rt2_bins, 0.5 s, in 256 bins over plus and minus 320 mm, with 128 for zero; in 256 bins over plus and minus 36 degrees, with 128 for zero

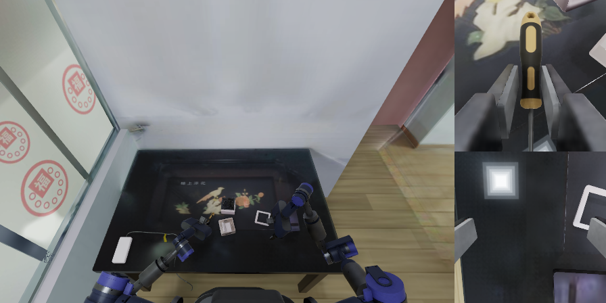R 405 -174 167, 0 26 -96, 100 0 0, 90. L 512 188 26, 62 -36 -70, -50 -87 0, 18. Camera -83 25 1316, 67 3 -74, 1 -100 -3

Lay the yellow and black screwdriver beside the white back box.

0 128 128 128 128 128 128 0 128 128 128 128 128 128 141
